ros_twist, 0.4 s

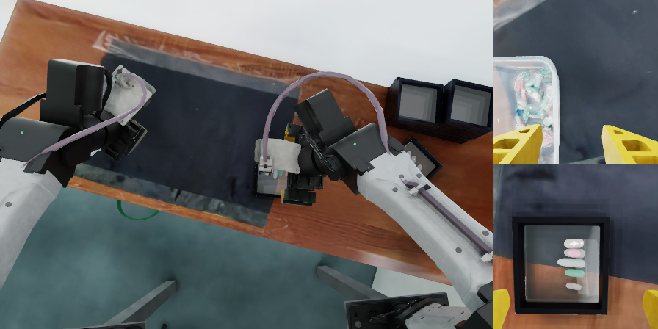R 319 -110 64, 7 36 -93, 99 -17 1, 94. L 424 192 127, 41 -7 -91, -65 -72 -24, 42. Camera 211 -18 737, 18 -2 -98, -9 -100 0

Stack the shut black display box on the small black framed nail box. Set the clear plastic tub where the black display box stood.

right_twist: {linear: {x: -0.001, y: -0.001, z: -0.016}, angular: {x: -0.01, y: 0.05, z: 0.00}}
right_gripper: {position: 0.094}
left_twist: {linear: {x: 0.002, y: 0.039, z: -0.038}, angular: {x: 0.00, y: 0.04, z: -0.01}}
left_gripper: {position: 0.042}
